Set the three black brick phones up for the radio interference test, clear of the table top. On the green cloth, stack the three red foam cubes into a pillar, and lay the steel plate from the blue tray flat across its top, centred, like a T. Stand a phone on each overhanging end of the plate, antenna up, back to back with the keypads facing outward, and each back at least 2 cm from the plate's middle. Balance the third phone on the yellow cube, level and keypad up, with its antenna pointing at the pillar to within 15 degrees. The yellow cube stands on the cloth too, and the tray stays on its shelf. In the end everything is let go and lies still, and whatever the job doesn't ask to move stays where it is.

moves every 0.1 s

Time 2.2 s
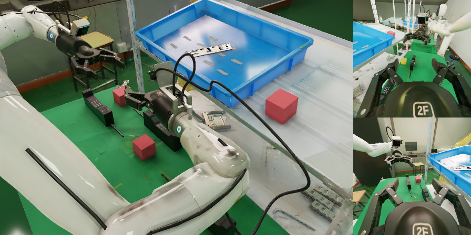C540 R479618431453516587588502548096e485605305 L452617439576508435436488424095e336611480

R501505503498500498500 L499505508499498504500
R502510505496500496500 L498511517498496507500
R503515508495499495493 L497517526499493510500
R505519510494499494493 L496520529498492513500
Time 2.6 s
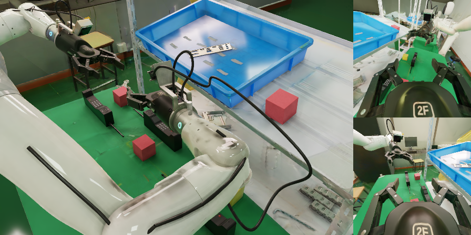C540 R480623433453523585588500548093e486604306 L452622446579515440443479420095e334608481

R505521512493499493490 L496521531498492513500
R504521511492499492494 L496521532499492513500
R504520511492499492492e510489510 L496521532499491513500e491480505
R504521512493499492495 L496520532499491512500e491480505
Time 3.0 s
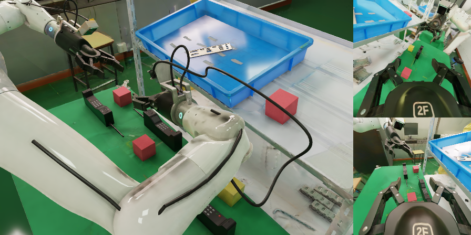C540 R482631438456537582587496549083e490601311 L451630458581528449458467415095e331601483

R504521512493499493492 L495520532499491512495
R504521512492499493495 L495519532500490512495
R504520512492499492492 L495520532500490512495
R504520512493498492495 L495520531501491511500
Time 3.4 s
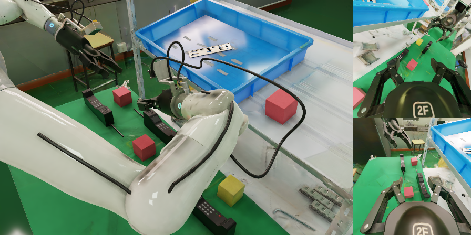C540 R484640442459550576586493551075e494598317 L450638470581541459476459412090e330596484

R504521512493498493492 L495521532501491511500
R504521511492499493495 L495521532501490511500
R505521511492499492492 L495520532501490511500
R504520512493498492494 L494520531502490511500
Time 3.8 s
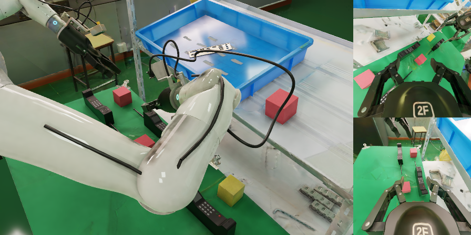C540 R486648446464562569584491553067e497596326 L450646483579554471496457410090e331593486

R504521512493498492495 L495520531502490511500
R504521512493499492500 L494521530502490511500
R504520512492499492500 L495521530503491511500
R504520512492499492500 L495521529503491511500
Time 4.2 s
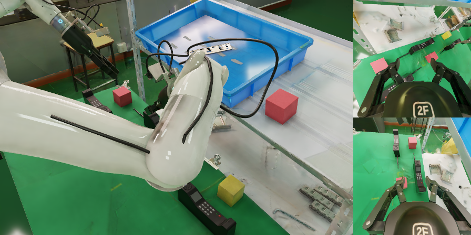C540 R488657451470573562583488555064e498593336 L448656495572567483516460410090e334591488

R504520512492499492500 L495520528503490511500
R505521511492499491500 L495521528504490512500
R505520512493498491500 L495522528505491512500
R505521511493498491500 L495522527505491512500
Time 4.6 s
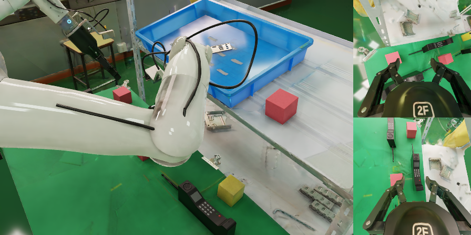C540 R490665455479582553581484557064e499591347 L447665507561579497536468412090e341590490

R506521511492499491500 L494523527505490512500
R506520511492499491500 L495523526506490512500
R503511508495500494500 L497514515504494507500
R504510506495500495500 L498513512504495507500
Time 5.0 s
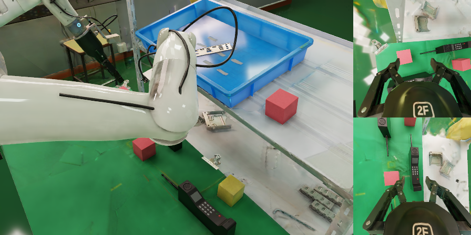C540 R492671459487588545579482559064e497589358 L445674516549587509551479417090e349591492

R506512506495499494500 L496515515504493508500
R504512508495499494500 L498515513505494508500
R502506504497500496500e498491513 L499508507503497505500
R503506504497499496500e497489514 L499507505503498504500
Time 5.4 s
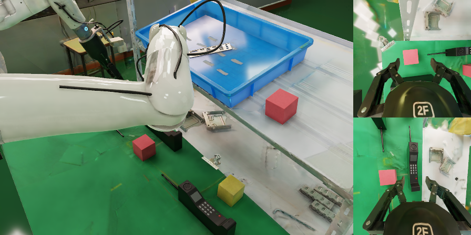C540 R494675461493592539577480560064e495587365 L445679521540590516559488420090e356591492

R505508505496499495500 L498508506503496504500
R504509506496499495500 L498509505503497505500e512495502
R503507505496500496500 L499507504502498504500e511494502
R504506503497500496500 L501504505502498503500
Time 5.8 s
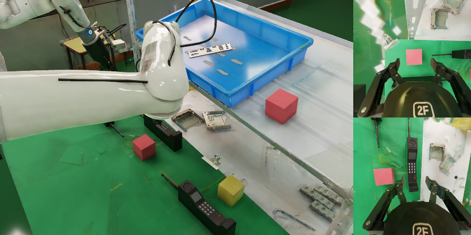C540 R495678463498594535576479562064e493585372 L444683523534592521563494423090e360590493

R503505504497499496500 L501505504502498503500
R503506503497499497500 L500505503502498503500
R502505504497500497500 L499505504502498503500
R502503501e498493506 L499503503
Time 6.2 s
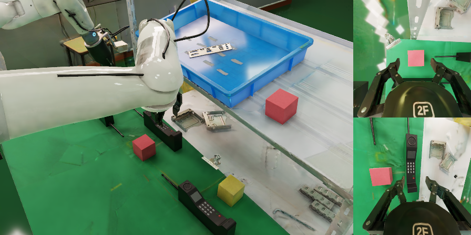C540 R496680464502595531575478563064e491584376 L444685525530592524565498424090e363591493

Re500493501
hold
hold
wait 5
R500508499 L501507499
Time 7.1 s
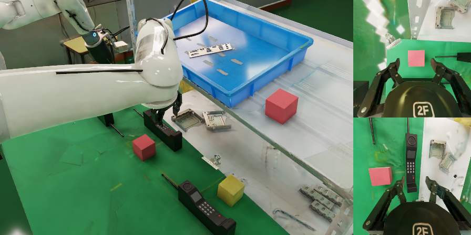C540 R496680464503595531575478563064e491583377 L444685525530592525566499424090e364591492

R501516498 L502515498
R500526495 L502524497
R501529496 L502528497
R501530496 L501529498
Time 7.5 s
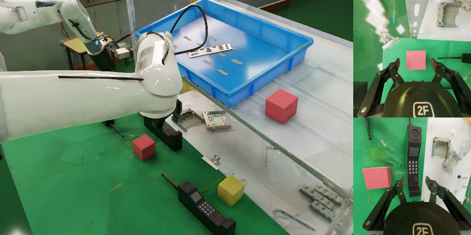C540 R496690463503595531574478563064e490588375 L445694525530592525566499425090e364595491

R501529498 L501528498
R500524499 L500523499
R498520499 L500519498
R498511500500500499460 L500511499500500500460
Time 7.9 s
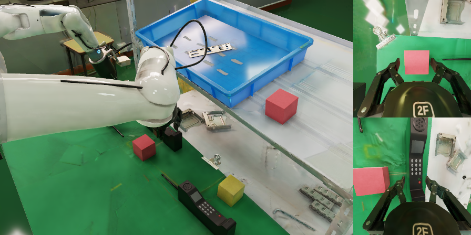C540 R497698462503595531575477562058e489593375 L445702524530592525566499425085e365599490

R499506499499500499460 L500506499500500500460
R498502501500500500471e500496502 L501502499500500499469
R499502500500500500483 L500502499500500500488
R500501499500500500487 L500502499500500500489
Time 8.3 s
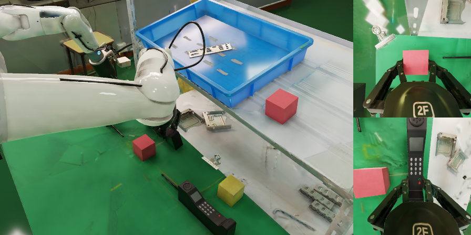C540 R496699463503595531575477562037e489592375 L445703524530592525566499425060e364599490

R500502499500500500487 L500502499500500500489
R500492498499500500487 L499493499
R500482498 L499484498
R504469496501498500490 L500473497499504499490
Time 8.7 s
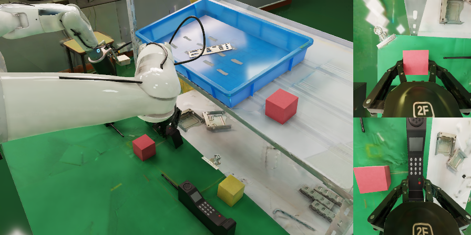C540 R496694462503595530574478563037e490590375 L445699523530592524565499424060e364598491

R507463492502497501490 L501467495498507498490
R508477493 L500478498499503498490
R503492499 L500492500
R497500501
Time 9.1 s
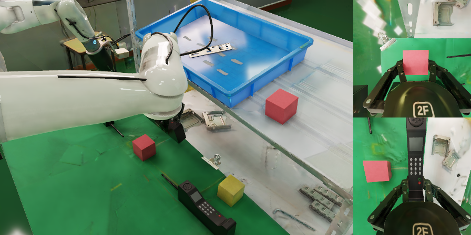C540 R499687460502595531573477564037e493585372 L445692522533592522561497421060e362594492

R498500501
hold
hold
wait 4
R505498493 L502498494499505499490
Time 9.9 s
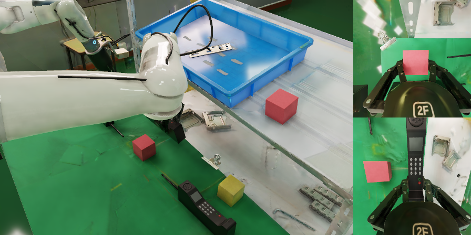C540 R498687459502595531573477564037e493585371 L445692522533592522560497420060e361594492

R510496486501499500490 L503495487498510499490
R518495477500498500490 L505491481498513498490
R520494474 L507488478498515497490
R521493473501499500490 L509486477498516498490
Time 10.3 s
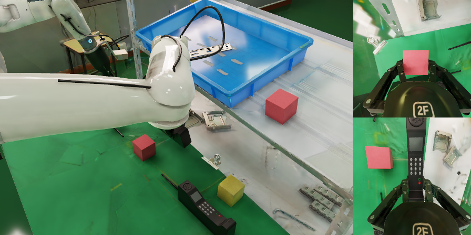C540 R504685451501595532571477567037e497584362 L445689513538592512542494410060e358593492

R522492473501498500490 L510486476498516498490
R522493472501498500490 L512485475498516498490
R520493472 L511486475499516499490
R521492472501499499490 L512486475500517499490
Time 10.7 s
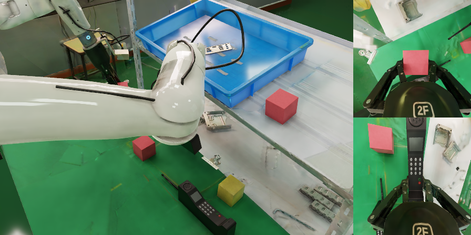C540 R512682440500594533568476569037e500583351 L448684502541591501519493402060e359590493

R520492473501498499490 L513486472500518499490
R521492473 L511487472500517500490
R521493472501499500490 L512488471500517500490
R522493472502499499490 L510490470500517500490
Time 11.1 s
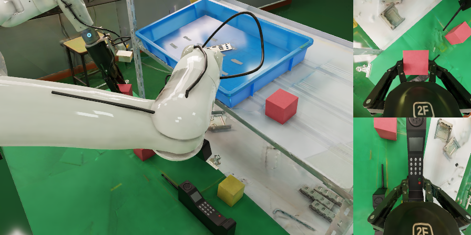C540 R520679430500594534565474571037e501582340 L451679490540591491494493400060e364588493

R521493472 L508492470500517500490e510489501
R520494472501499499490 L507494470501517500490e510488501
R520494472502499499490 L509493471501517499490
R521494471502500500490 L508494469501518499490
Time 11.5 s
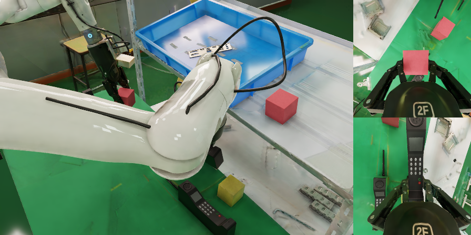C540 R527677419501593536562471573037e501581330 L452676478537591483469495405060e368585493

R521495471501500500490 L506496469501518500490
R521495473501500499490 L506498469501518500490
R521495473502499499490 L507498469501517500490e517490499
R522496472502499499490 L507499470501517500490e518488498
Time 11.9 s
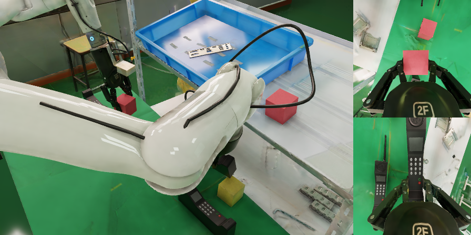C540 R536675408501592538560469574037e500580323 L453676466532592475446496416060e374584493

R521498473 L509498473501516499490
R513499484 L507499483501510499490
R511500488501501499490 L505500488501507500490
R512501489 L504501490501507500490
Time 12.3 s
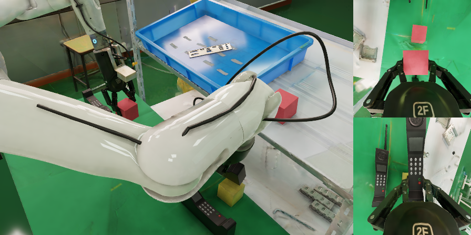C540 R541675402502592539559467574037e499580320 L454676459529592472434498425060e379582492

R514503486501500499490 L504501490501506500490e508491499
R511502491 L503501492500505500490e506490500
R508501492 L504499493500504499490
R506501494 L504499495500503500490
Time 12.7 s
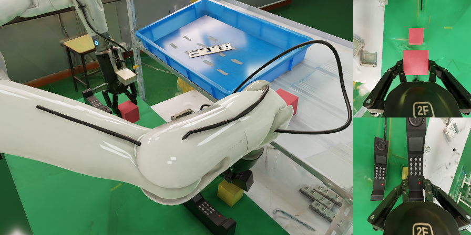C540 R546676397503592540558466574037e499580320 L455676457527592470429498430060e382580491

R505500496 L503500495501503500490
R506500497 L503500495
R506500497501499500490 L502500496501503500490
R506499497 L503500497500503500490
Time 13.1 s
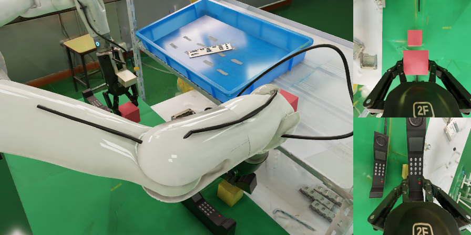C540 R548676395503592540557466574037e499580321 L455677455526592470426499432060e383580491

R503499498 L501500498e501493500
Le499493501
R500498502 L501499500
R500498501 L502499501
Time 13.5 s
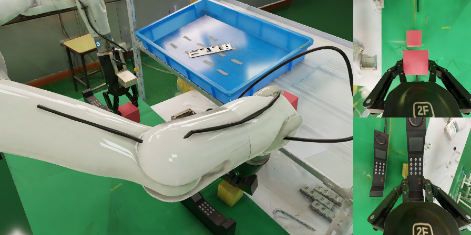C540 R548676395502592540558466574037e499580321 L455677454525592470426498433060e384578491

R500498501
hold
hold
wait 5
R506506495 L506503493
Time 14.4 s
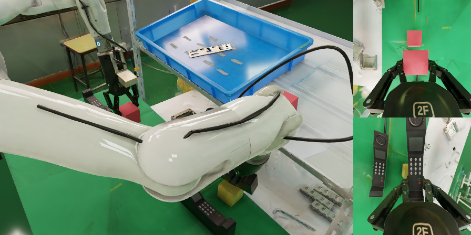C540 R549676395503591541557465574037e499580321 L456677454526592470426498433060e385578490

R512512490 L512506486
R512518489 L517509478
R508520493499500500490 L519512475
R504518497 L520512474
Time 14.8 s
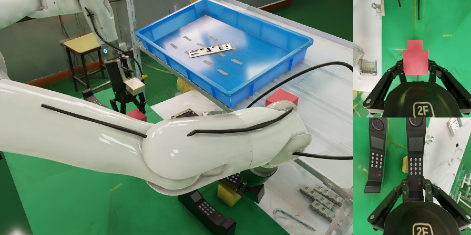C540 R553682391503592540557465575037e500582325 L463680446526592470426498433060e392580488

R501515499 L520513475
R499509500500500500540 L515514481
R499504500500500500540 L510515486
R499502499500500500540 L504514494
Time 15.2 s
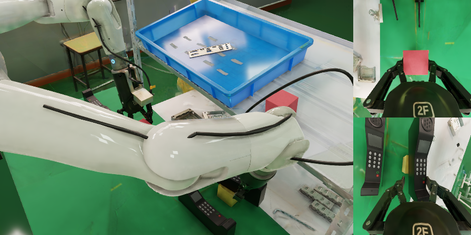C540 R553684392503591541557465574070e500584326 L469685439526592470426499433060e398583484

R499503498500500500522 L500513498
R499503498499500500509 L499508501500501500527
R499502498 L499505501500501500527
R498494495 L499502500500499500521
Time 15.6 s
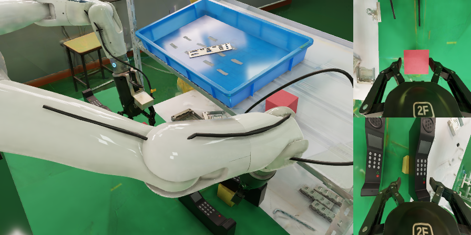C540 R553684392503591541557465574085e500583324 L469687439526592470425499433083e399584484

R497485493 L499502499500499500506
R495477490500502501500 L499490500
R493474489501504502500 L498479501
R491473488502508502500 L501463504500498499500
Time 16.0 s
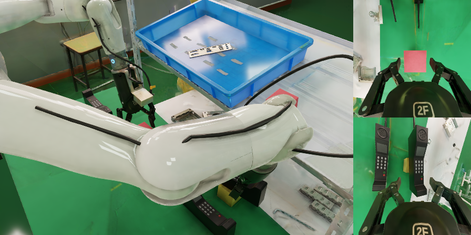C540 R551674389503591542562465571085e498579317 L469682439526592470426499433086e398581484

R490473490503511503500 L503455506500496498500
R490473491504513503500 L506448511500493497493
R490472492504514504500 L507445513500492496493
R492470494503515504500 L509444517500491495491
